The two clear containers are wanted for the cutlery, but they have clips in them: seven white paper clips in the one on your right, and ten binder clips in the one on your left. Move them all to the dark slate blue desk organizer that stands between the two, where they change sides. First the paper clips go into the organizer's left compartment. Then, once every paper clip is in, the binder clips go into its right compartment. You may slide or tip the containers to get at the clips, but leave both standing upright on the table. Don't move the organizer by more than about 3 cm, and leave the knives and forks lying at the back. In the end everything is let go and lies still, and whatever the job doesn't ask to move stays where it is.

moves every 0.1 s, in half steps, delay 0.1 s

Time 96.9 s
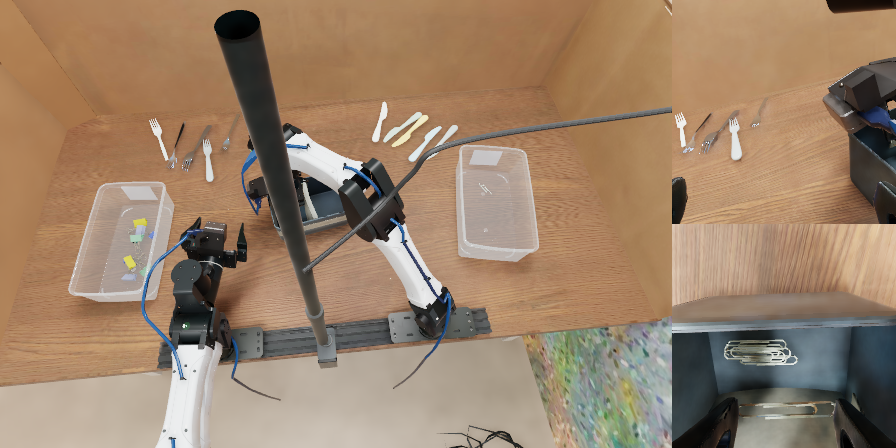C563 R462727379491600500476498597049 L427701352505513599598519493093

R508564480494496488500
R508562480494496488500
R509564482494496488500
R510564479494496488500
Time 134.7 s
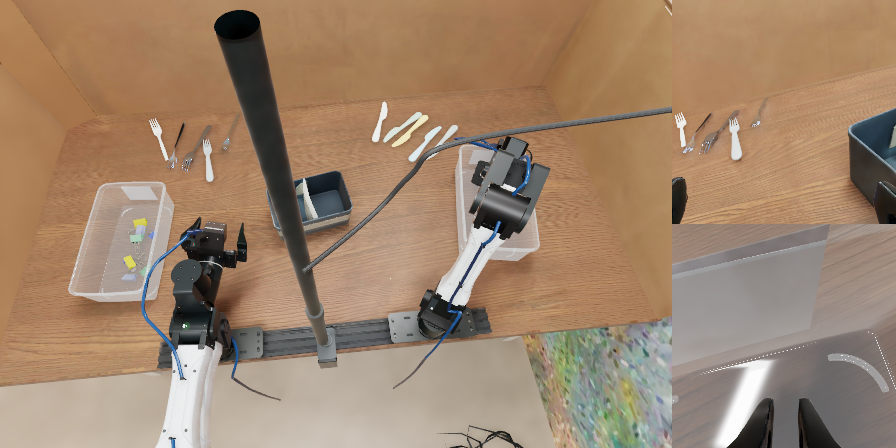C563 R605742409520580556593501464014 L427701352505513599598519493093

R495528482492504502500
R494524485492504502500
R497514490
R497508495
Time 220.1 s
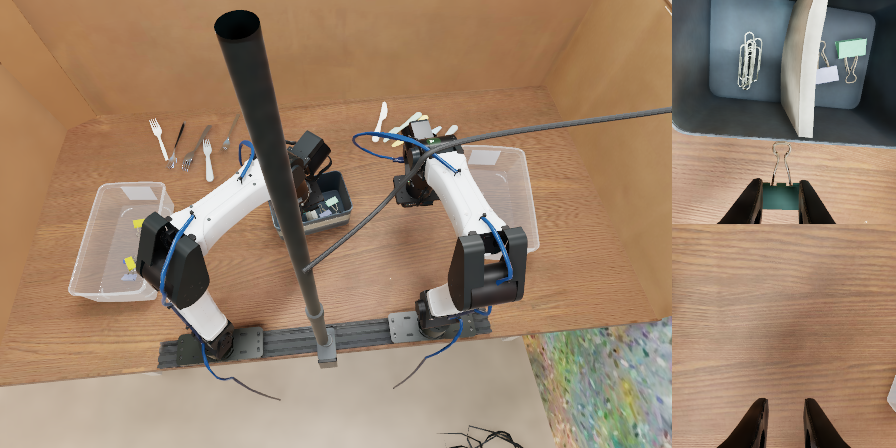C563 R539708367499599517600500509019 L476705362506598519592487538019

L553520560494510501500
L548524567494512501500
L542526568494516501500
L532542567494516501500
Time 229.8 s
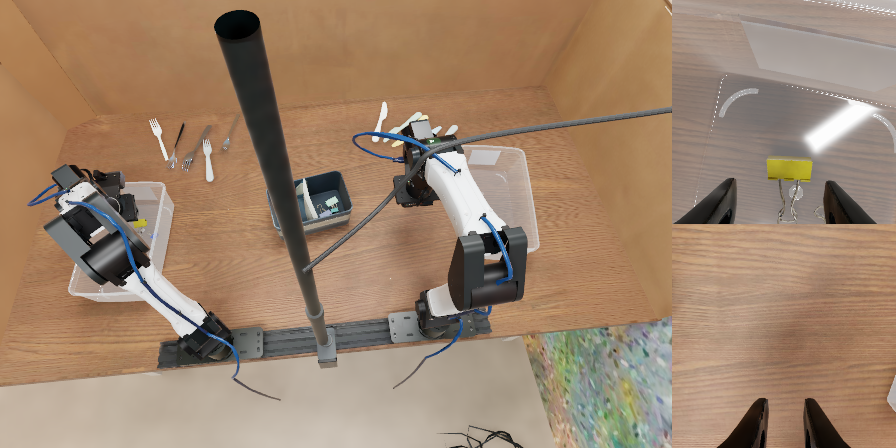C563 R539708367499599517600500509019 L352731373490592538598502521044

L505516502503502492500
L505516502501502493500
L507516501501502493500
L507516501501502493500
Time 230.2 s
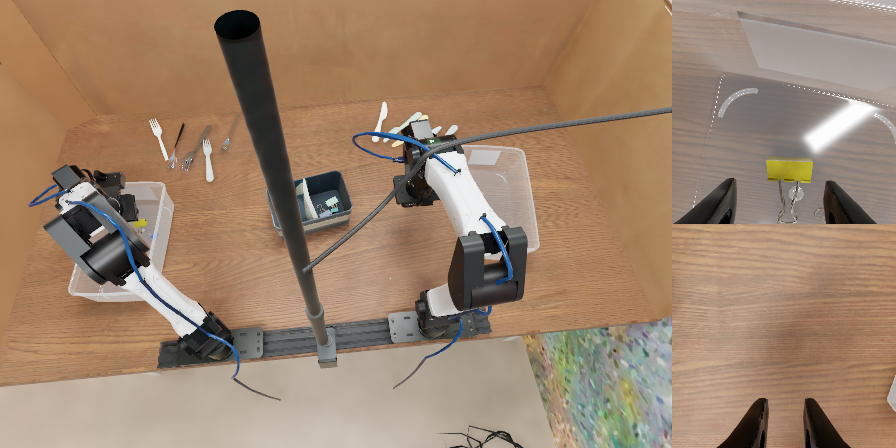C563 R539708367499599517600500509019 L352731373490592538598502521044

L505512502501502493500
L503508501
hold
hold
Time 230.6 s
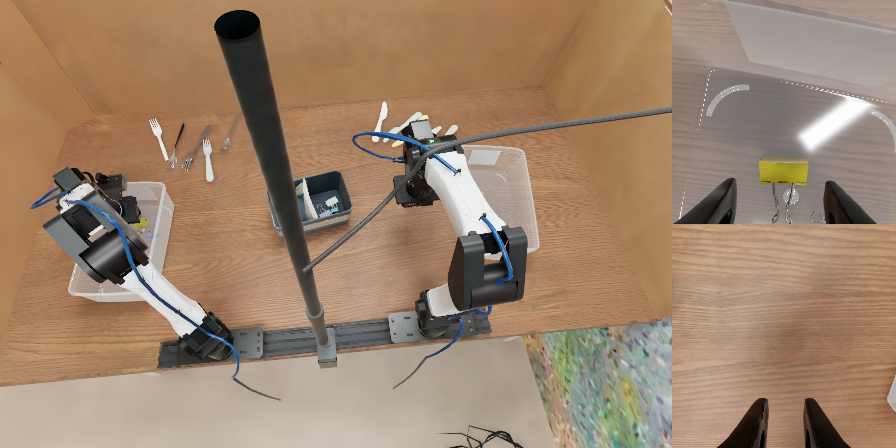C563 R539708367499599517600500509019 L353734373493592538598499520044

L499496503
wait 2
L498496501
L498496501
L497496504
L497496504
L497496504
L497496504
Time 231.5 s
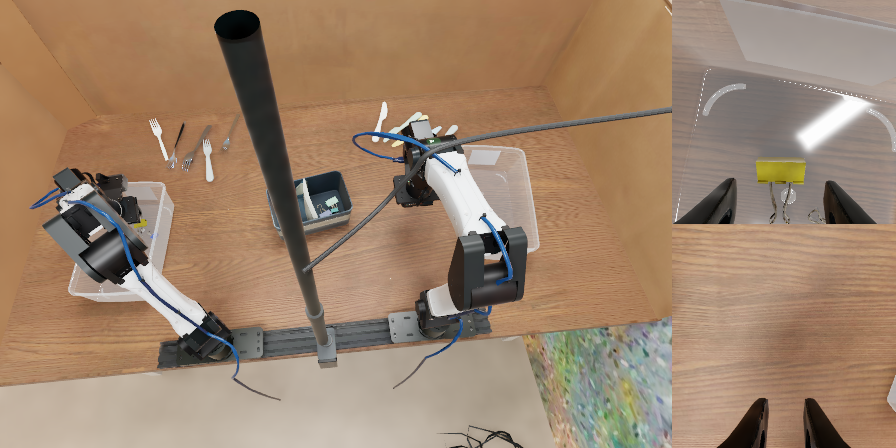C563 R539708367499599517600500509019 L353734373494592538598498520044

L496496502
hold
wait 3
L501530497
L502560495501502502500
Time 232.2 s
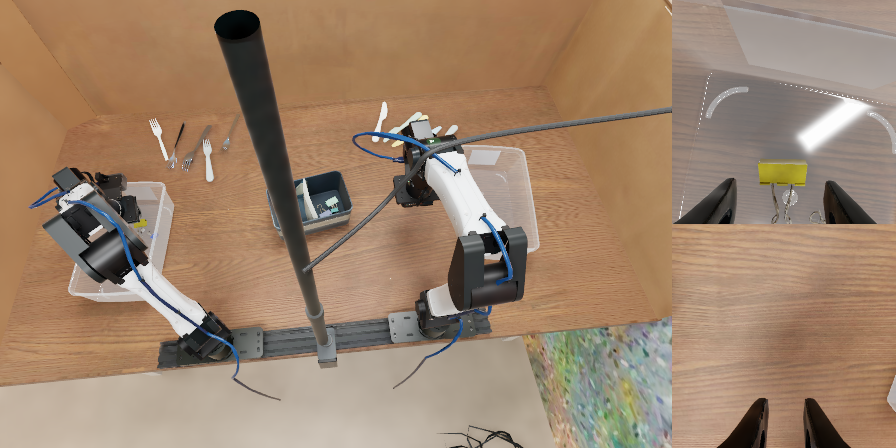C563 R539708367499599517600500509019 L353734374493592539598498520044

L508576489
L519576477494504492500
L519560479495502494500
L511534487
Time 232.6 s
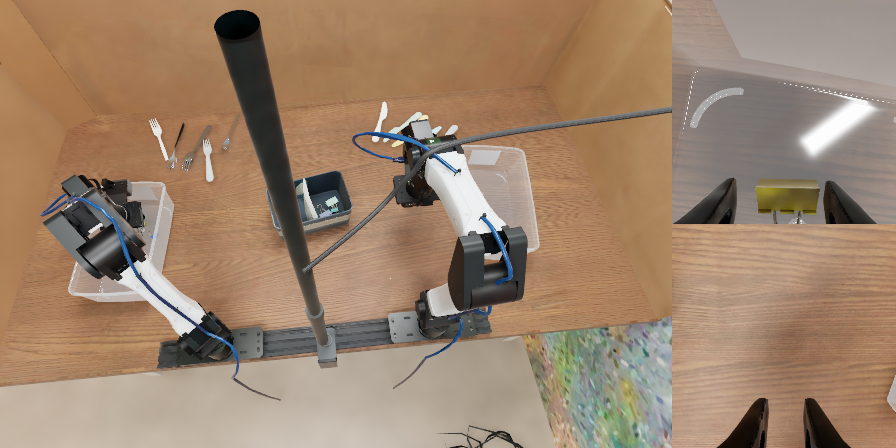C563 R539708367499599517600500509019 L352742374492591540598500519044

L513524486
L513520486
L513520486
L513520486
L513520486
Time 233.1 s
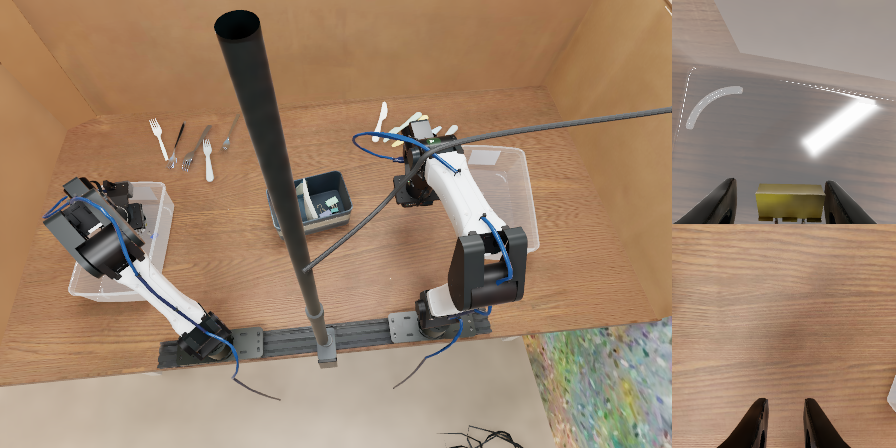C563 R539708367499599517600500509019 L352743374492591540598500519044

L512514489498500496495
L506508495498500496495
L504506495497500499492
L502506495497500499492
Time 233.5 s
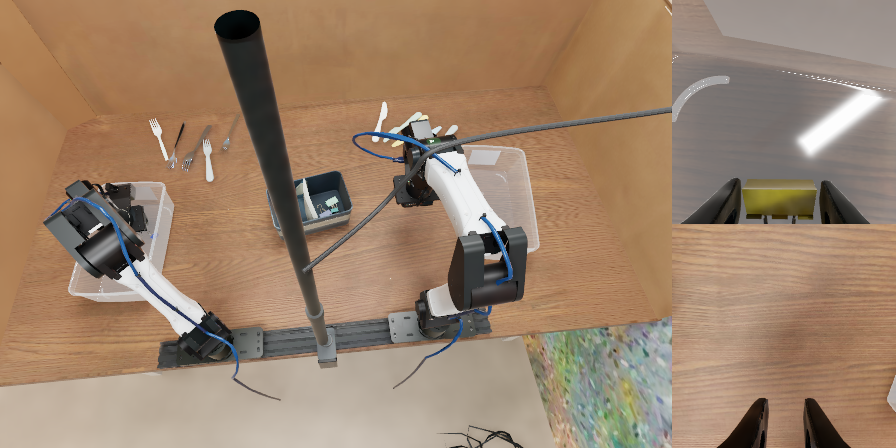C563 R539708367499599517600500509019 L353745373494591541598498518039

L501506493496500500492
L499506494496500502492
L499504494496500502492
L502504495496500500495
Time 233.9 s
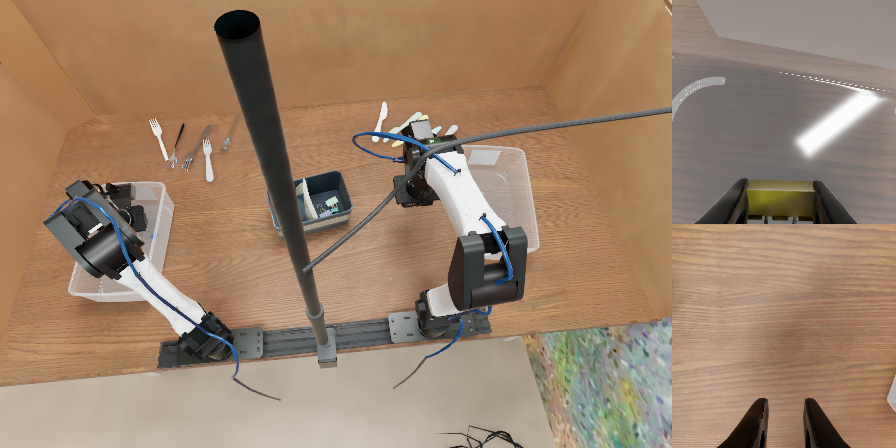C563 R539708367499599517600500509019 L354745374495591541598497518032

L500504496496500500495
L500492496498498501506
L500480496
L498436496
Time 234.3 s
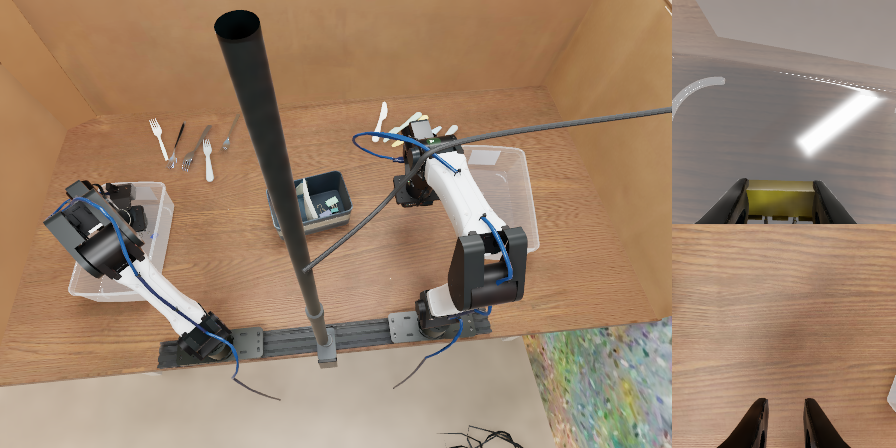C563 R539708367499599517600500509019 L354745374495591541598498518032

L496390497
L486348512505500506500
L469354536519500515500
L465336545523500519500
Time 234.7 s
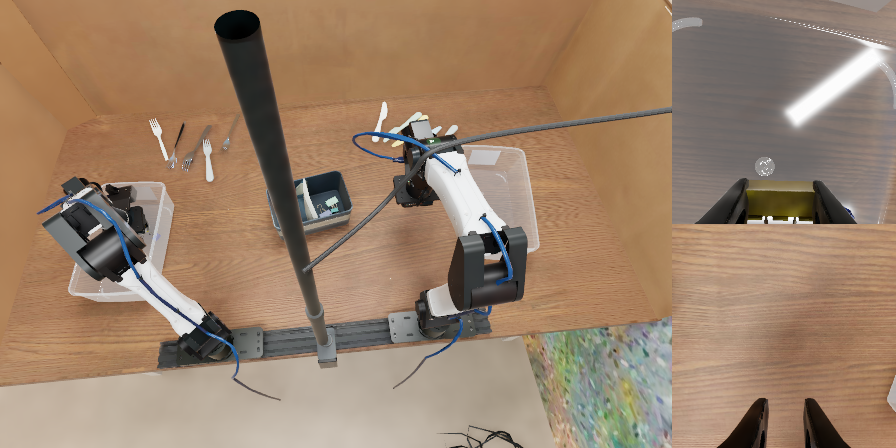C563 R539708367499599517600500509019 L357738368501595530598493519032

L478362532521500514500
L480378531520500512500
L482400530520500512500
L483418529519500511500
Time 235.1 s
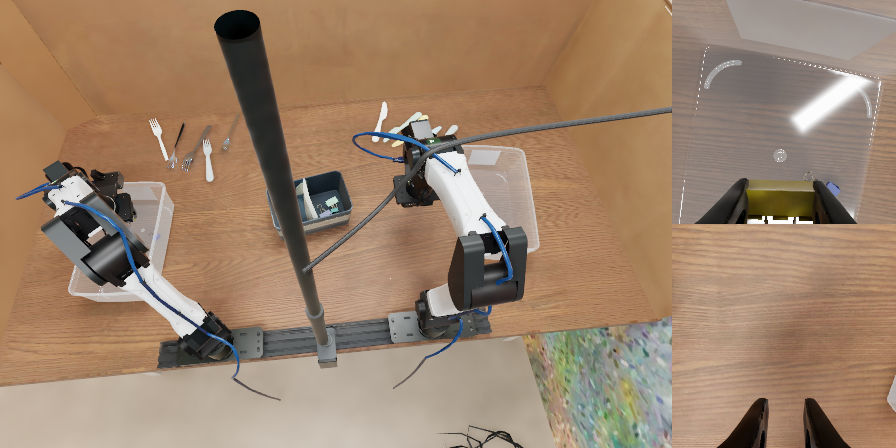C563 R539708367499599517600500509019 L355727369499595532598495519032

L486428525519500511500
L486430525519500511500
L486430525519500511500
L486430525519500511500
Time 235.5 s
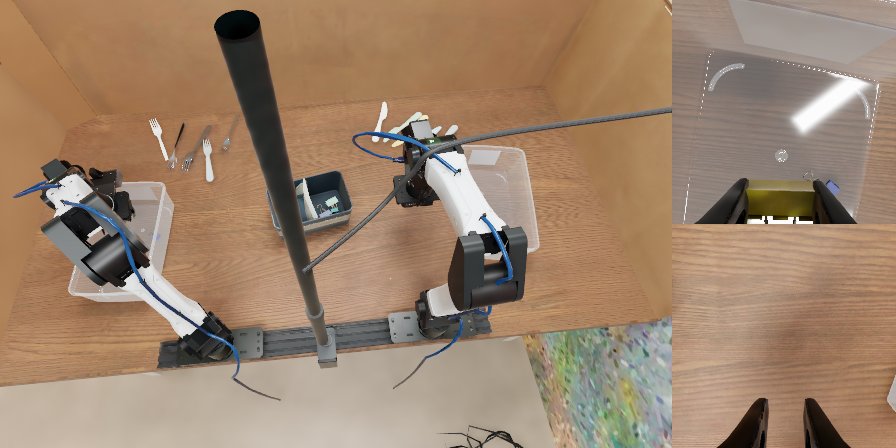C563 R539708367499599517600500509019 L355725370498595532598496519032

L490438523516500510500
L495458516512500505500
L500484509
L503502505
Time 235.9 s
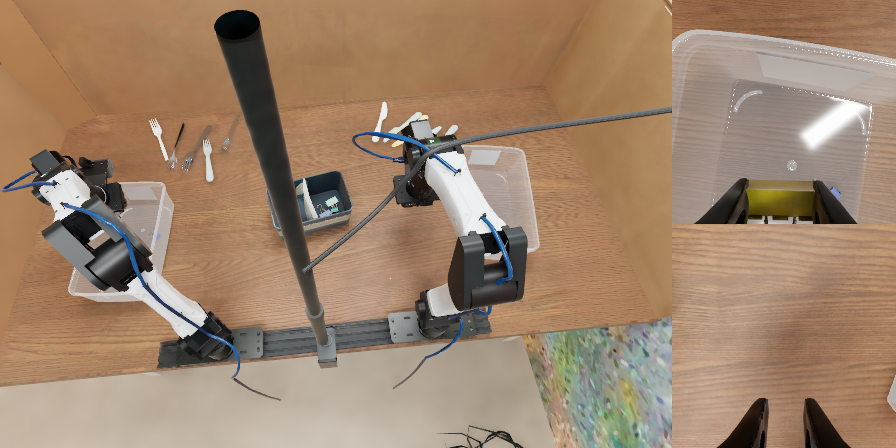C563 R539708367499599517600500509019 L353717372493592539598500519032

L504504503
L501504502
L501506502
L500506500
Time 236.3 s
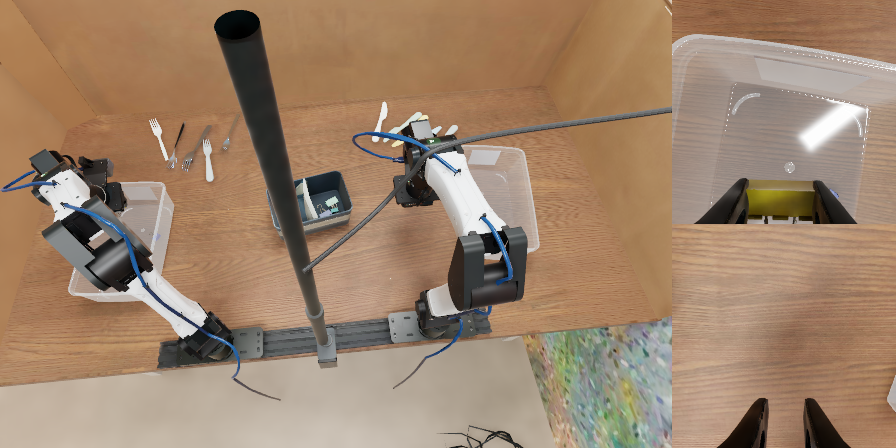C563 R539708367499599517600500509019 L353716373493592539598499519032

L500506500
L500504500
L500504500
L500504500
L500504500
L500504500
L500504500
L500504500
L500504500
L500504500
L500504500
L511478499
L519450497
L542442494
L558438495500500504500
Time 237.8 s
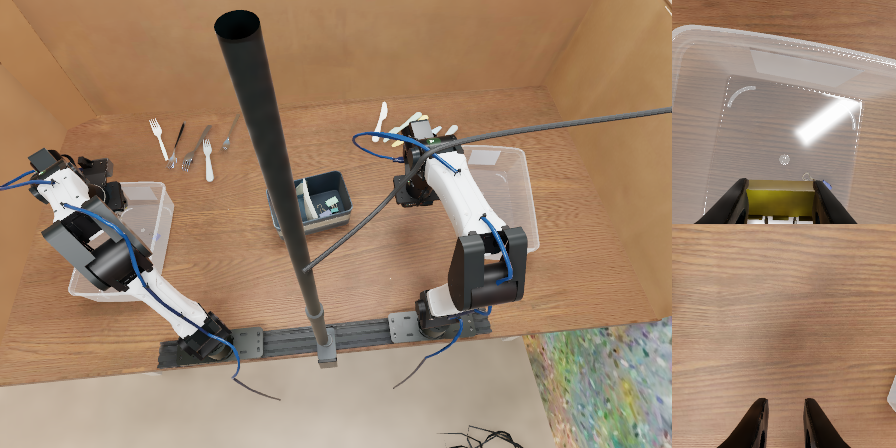C563 R539708367499599517600500509019 L354716372495593537598497519032

L581448492499500507500
L595470483496498505500
L596494473492496502500
L591504471492494502500
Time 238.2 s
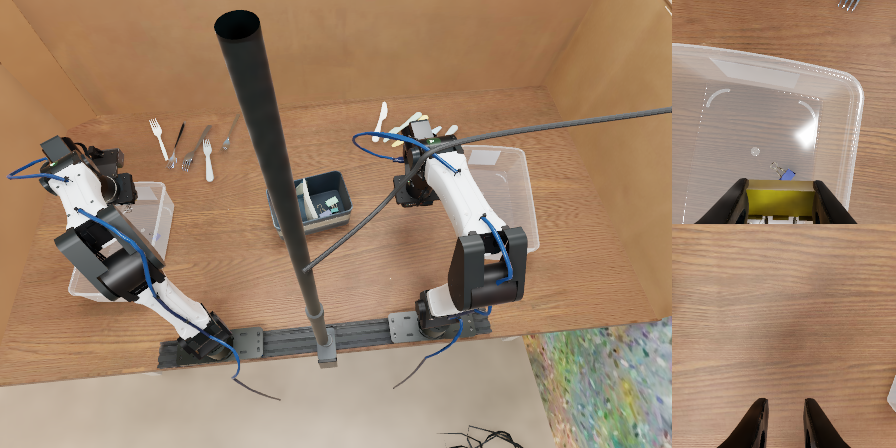C563 R539708367499599517600500509019 L367707372494592539598499518032

L589504472493492504500
L587500473493492504500
L586498474494492505500
L585500472491492505500
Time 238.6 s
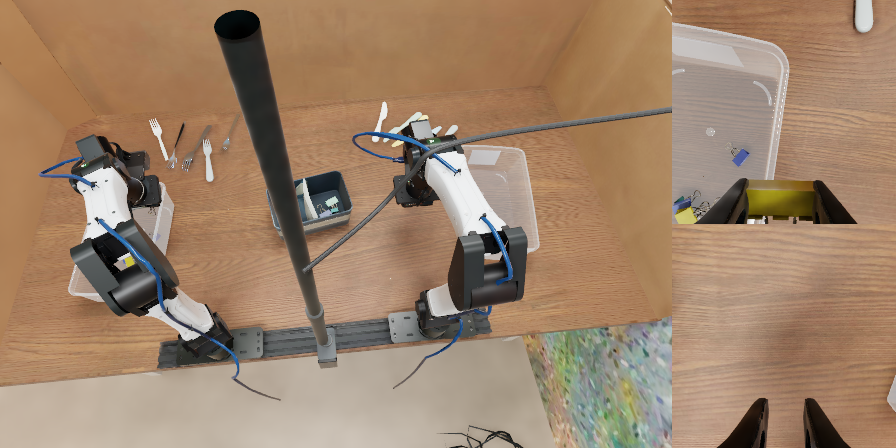C563 R539708367499599517600500509019 L382707370494593536598500518032

L586504470491490505500
L584506466491490505500
L583508464491490505500
L580506463491490505500
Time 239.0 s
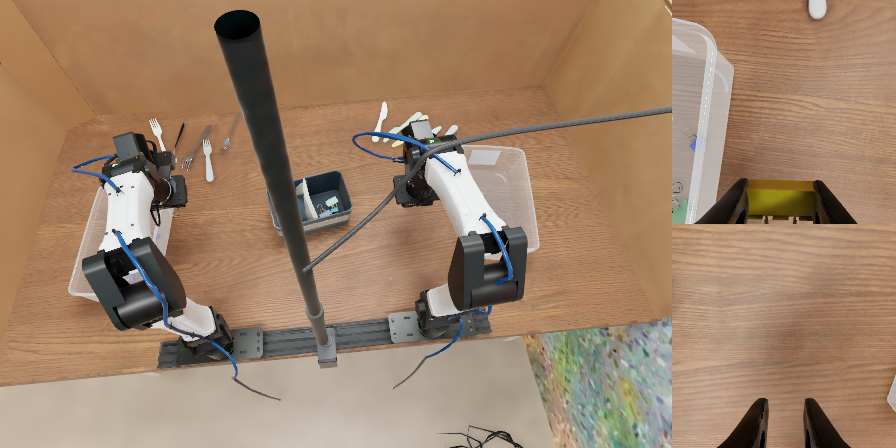C563 R539708367499599517600500509019 L397706369493594535598501518032

L578506464489488505500
L578508464489488505500
L575508466492488506500
L574508464492486506500
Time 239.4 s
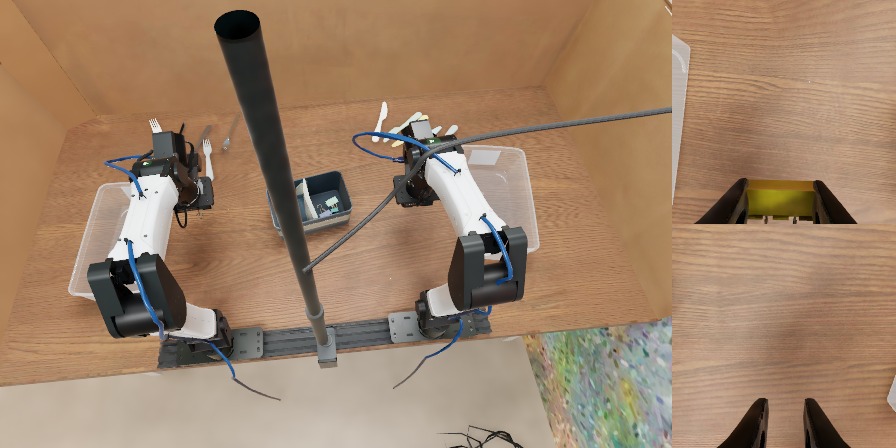C563 R539708367499599517600500509019 L412706367493595531598502518032

L572506465493486508500
L570506466493486508500
L569504469495486507500
L569502471496486509500
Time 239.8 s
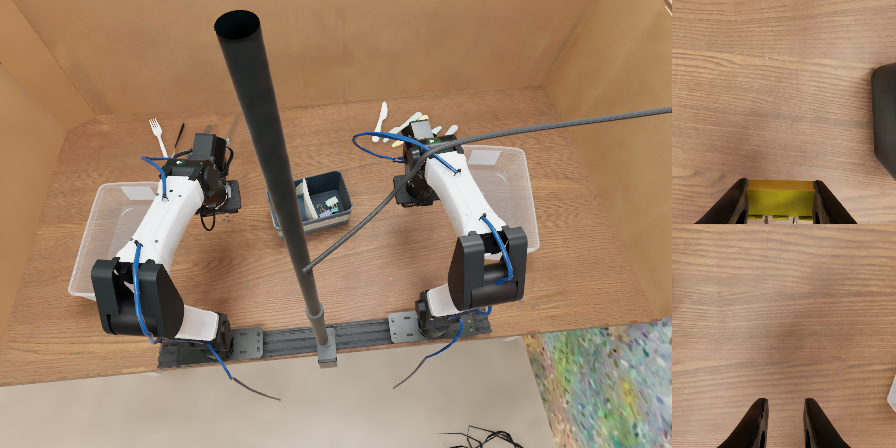C563 R539708367499599517600500509019 L428707363491596527598504519032

L568500479497486508500
L569500485497486508500
L569498489497486508500
L570498491497486508500
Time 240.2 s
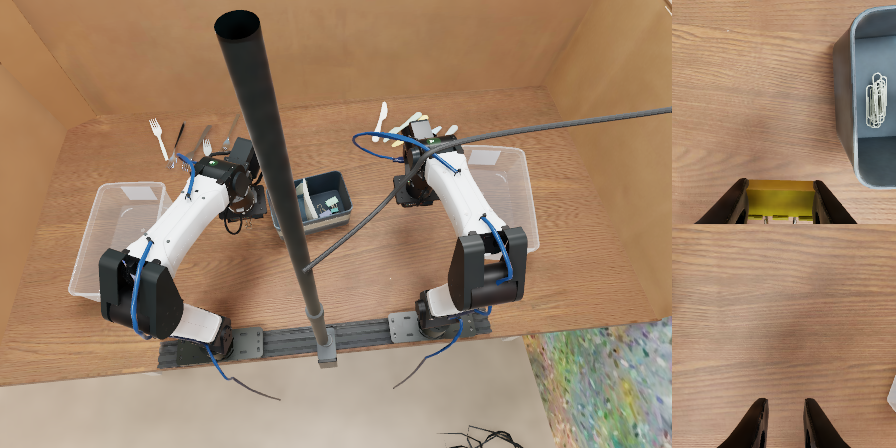C563 R539708367499599517600500509019 L442707359490597524598506520032

L571498495499486507500
L572498496499488507500
L572498496500488509500
L572500504500488509500
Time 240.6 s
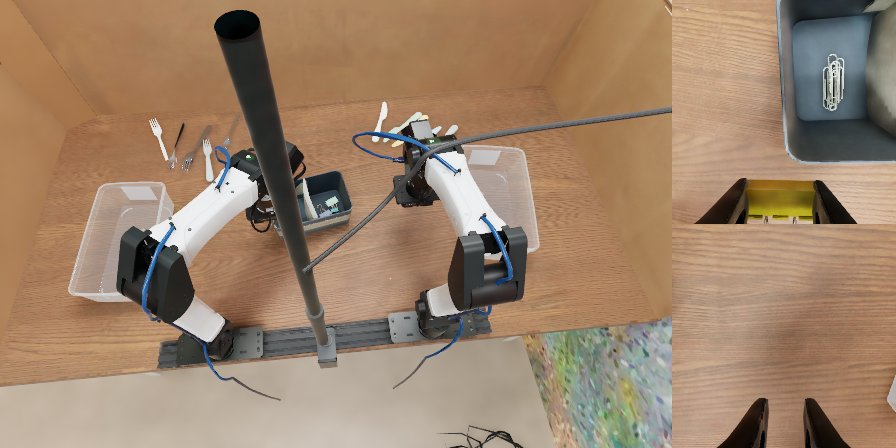C563 R539708367499599517600500509019 L456707358488597520597507522032

L573500510500490509500
L570500514499490507500
L568500523499492507500
L565502534501492506500
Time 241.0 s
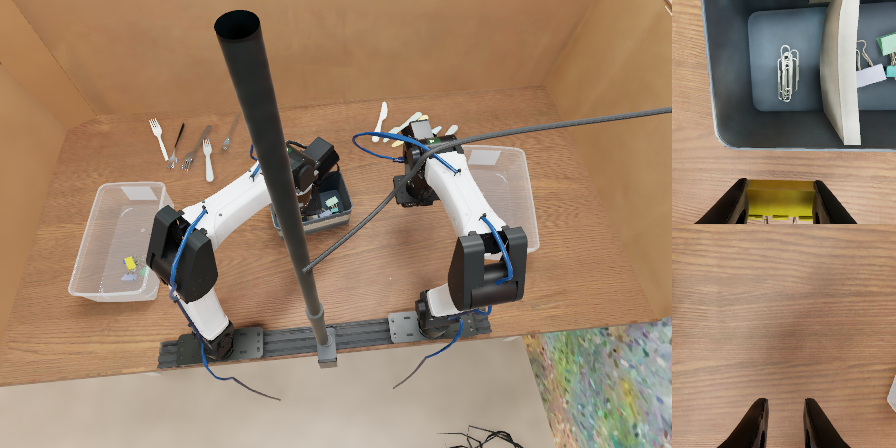C563 R539708367499599517600500509019 L471707360487597518597509524032

L549504551499494507500
L532506562497494508500
L518506574499496507500
L510508580499498507500
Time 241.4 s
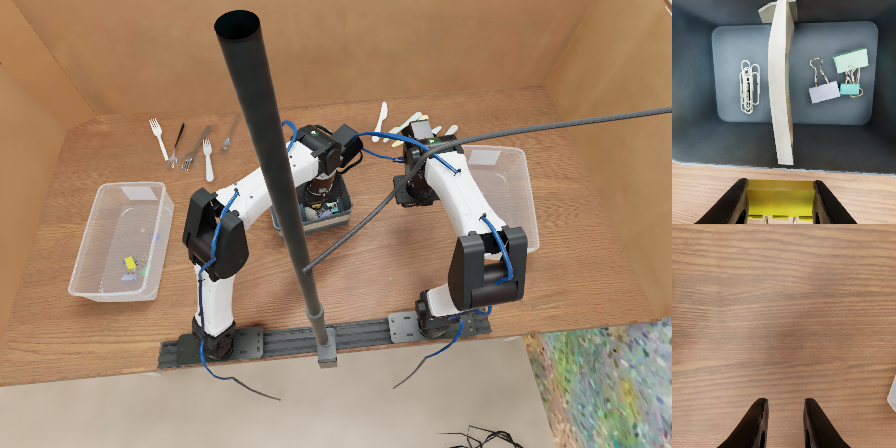C563 R539708367499599517600500509019 L481707369486598517596510527032

L498510584497498508500
L496524581498500505500
L498536575
L495558552495504507500
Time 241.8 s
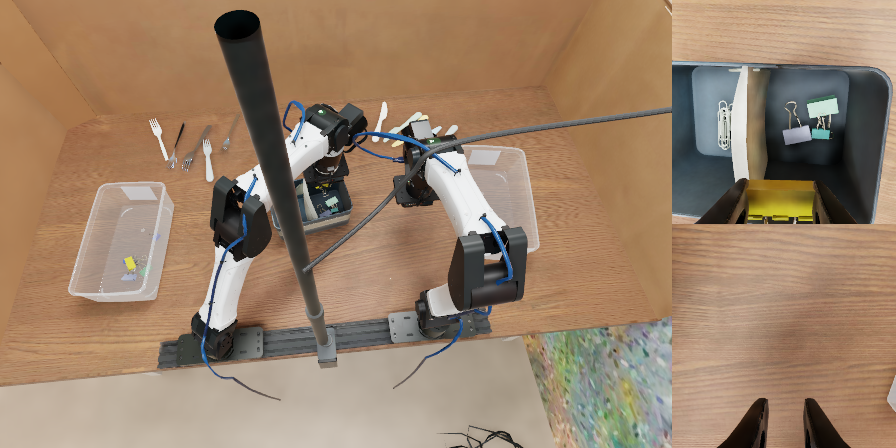C563 R539708367499599517600500509019 L484709383486598517595509530032

L493574535492504511500
L490584516492504511500
L492578511495504507500
L482570496493504508500
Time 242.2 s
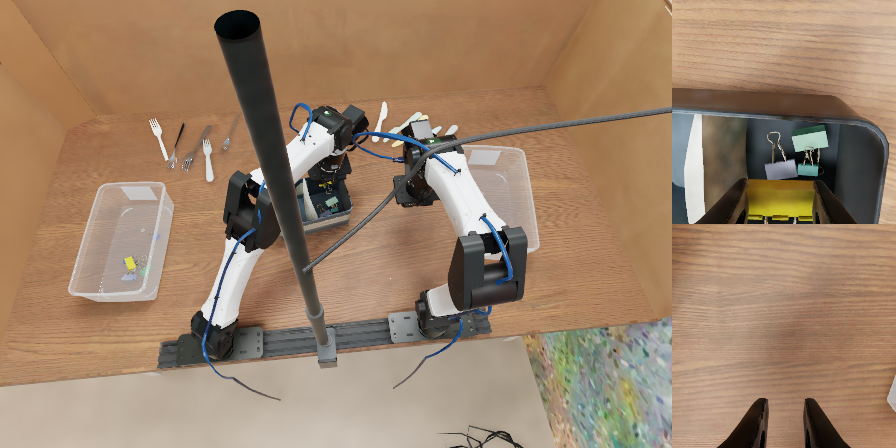C563 R539708367499599517600500509019 L485719390485598516595510530032

L477566490492504511500
L477558490492504511500
L479542490494504510500
L478538493493502508500
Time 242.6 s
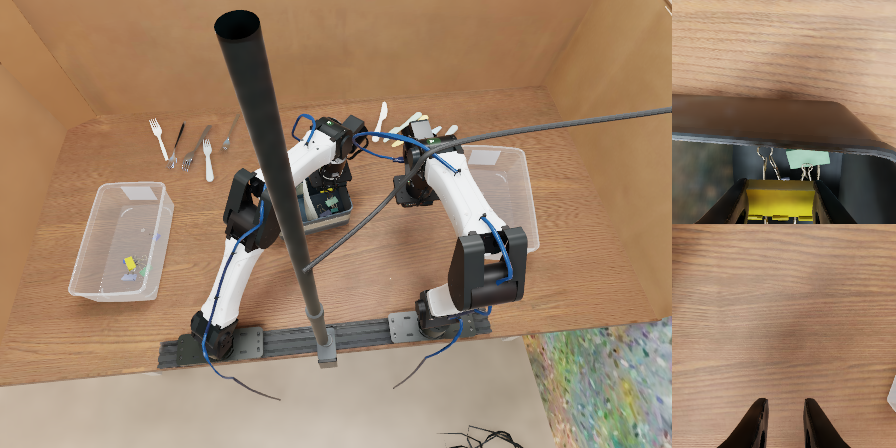C563 R539708367499599517600500509019 L485726390485598515595510530032

L478536491494502510500
L478538491494502510500
L479540490494502510500
L479540490494502510500
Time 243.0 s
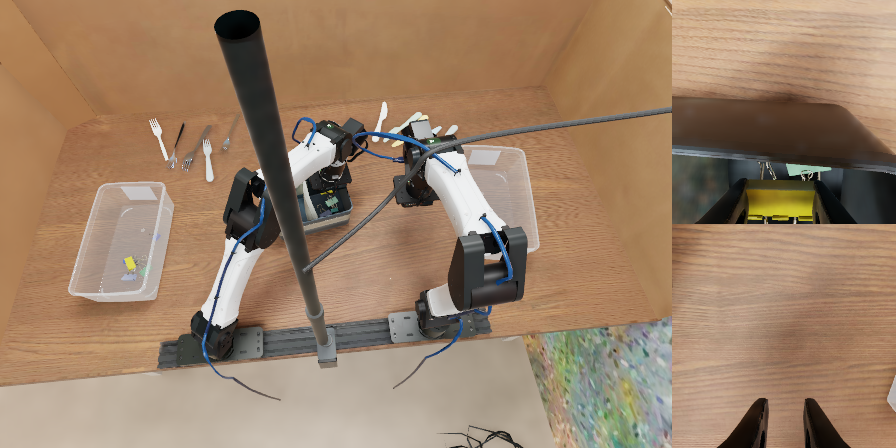C563 R539708367499599517600500509019 L485729390485598516595510530032

L479542490494502510500
L477536490494502510500
L477532490492502511500
L478526489492504511500
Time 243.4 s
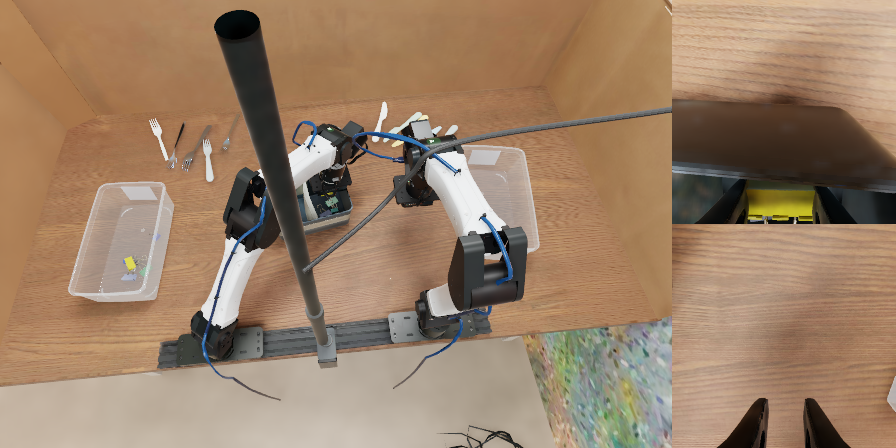C563 R539708367499599517600500509019 L485731390485598516595510530032

L479524490494502510500
L479524490494502510500
L479524490494502510500
L480520492494502510500
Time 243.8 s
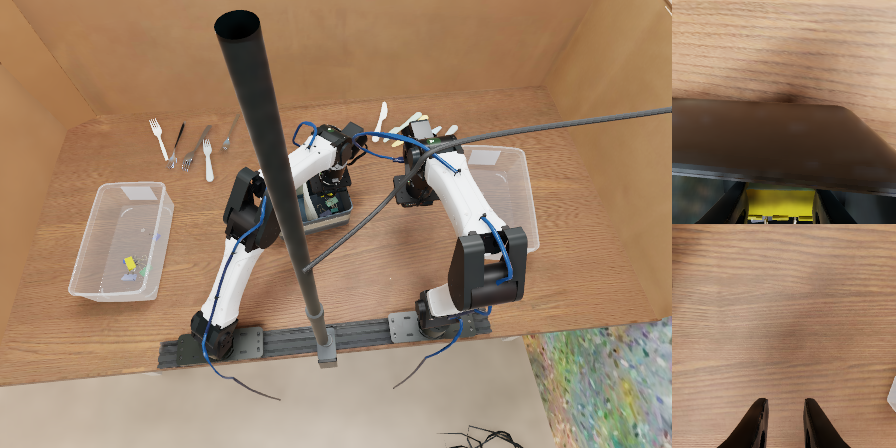C563 R539708367499599517600500509019 L485732390485598515595510530032

L485514497496502506500
L488506499
L493500499
hold
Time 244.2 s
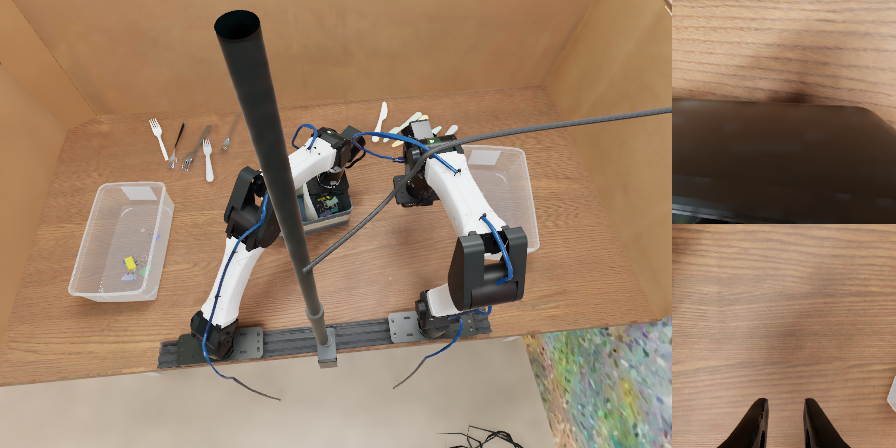C563 R539708367499599517600500509019 L483735389482598513595514528032

hold
hold
hold
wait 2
L502498499500500500514
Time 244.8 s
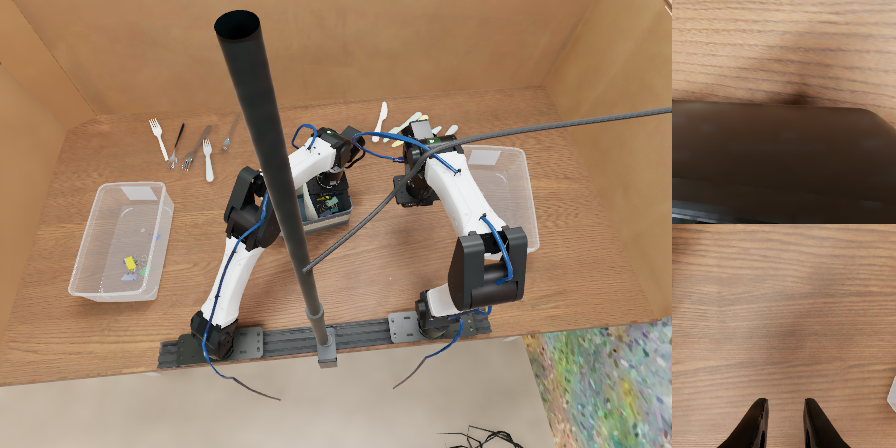C563 R539708367499599517600500509019 L483735389481597513595514528032

L502498499500500500508
hold
hold
hold
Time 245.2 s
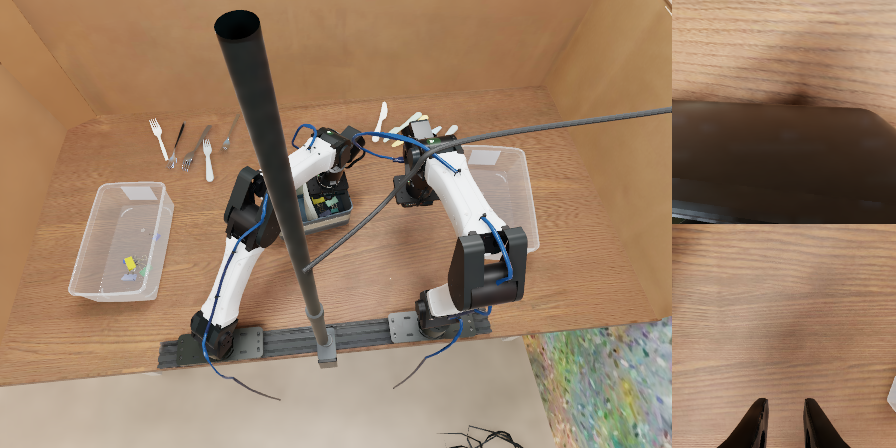C563 R539708367499599517600500509019 L483735389481597513595514528040

hold
hold
L501454502
L503410501
L509386513506500495500
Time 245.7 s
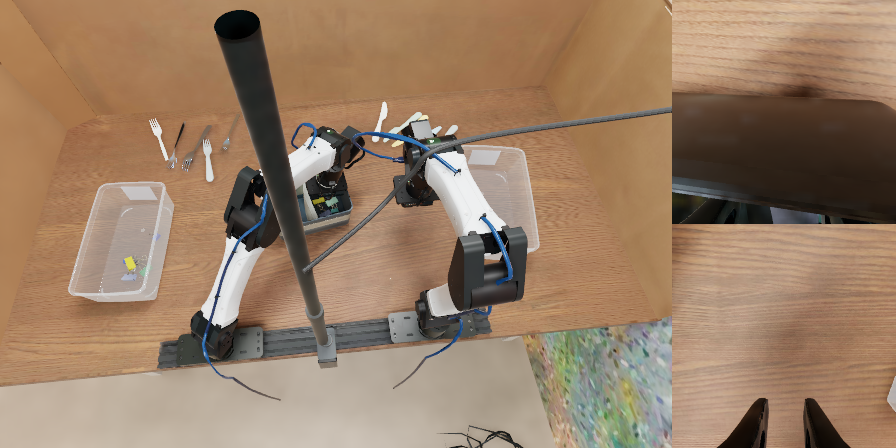C563 R539708367499599517600500509019 L481732387479597510594518528040

L513390520512500492500
L491412509510498493500
L472426503509496491500
L444438495504490491500
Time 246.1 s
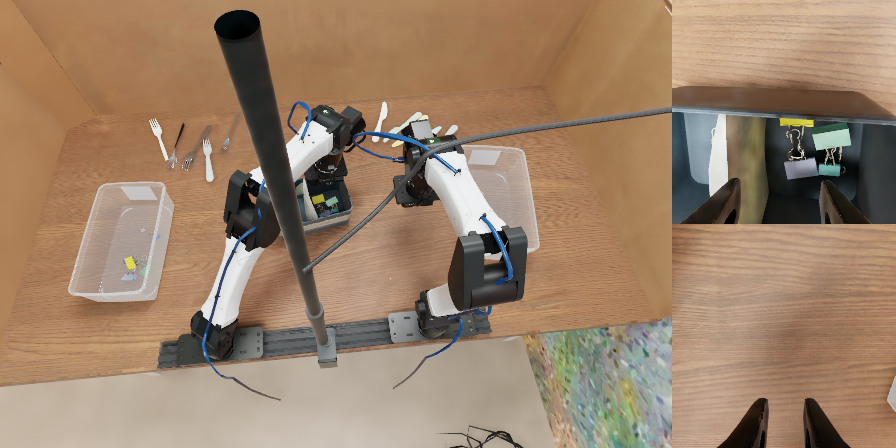C563 R539708367499599517600500509019 L481718388480597511595516528040

L425434489501486488500
L418448484496484488500
L419466479494484488500
L424480474492486488500
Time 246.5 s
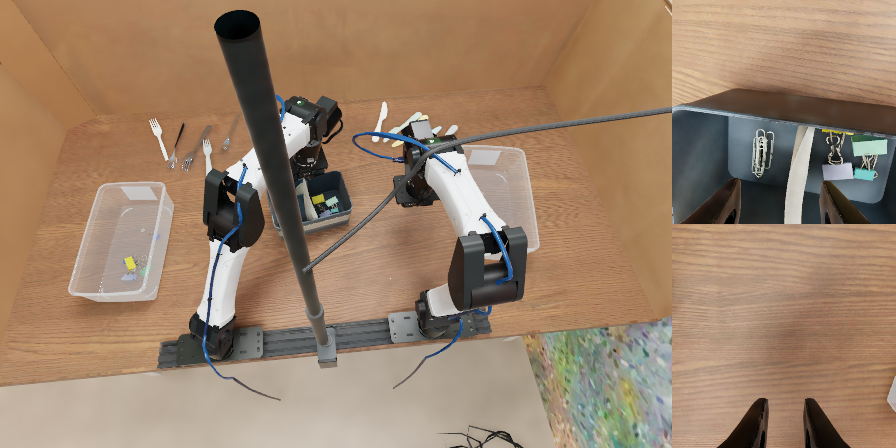C563 R539708367499599517600500509019 L468712387481598508592515536040

L424482474491486487500
L426480479494486485500
L428478483499486485500
L430478482501486484500
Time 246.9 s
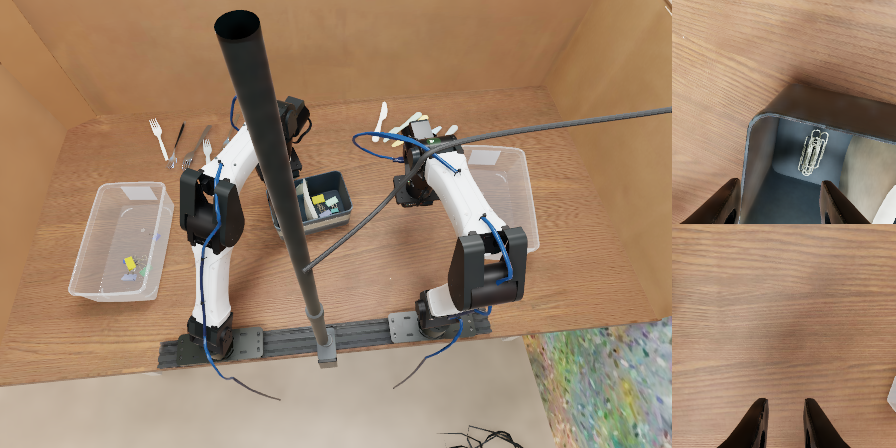C563 R539708367499599517600500509019 L453712383483598498588516545040

L429478480501488484500
L429480480499488485500
L428482483499488485500
L430484482501488484500
